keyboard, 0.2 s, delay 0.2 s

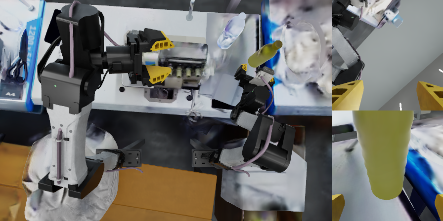R 377 787 223, 38 30 87, 92 0 -40, 94. L -4 415 149, 95 29 13, 12 -72 68, 56. Camera 1166, -1 100 7, 100 1 0

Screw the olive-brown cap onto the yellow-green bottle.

-
